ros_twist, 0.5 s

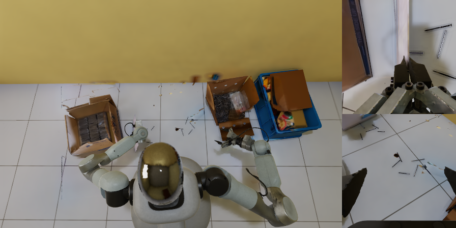R 276 -369 358, 47 67 -58, 81 -59 -2, 92. L 393 231 162, 25 26 -93, 7 -96 -26, 4. Camera 35 -37 1621, 32 -2 -95, -9 -100 -1

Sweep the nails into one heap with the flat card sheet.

right_twist: {linear: {x: 0.000, y: 0.000, z: 0.000}, angular: {x: 0.00, y: 0.00, z: 0.00}}
right_gripper: {position: 0.092}
left_twist: {linear: {x: 0.011, y: -0.163, z: 0.001}, angular: {x: 0.00, y: 0.00, z: 0.00}}
left_gripper: {position: 0.000}
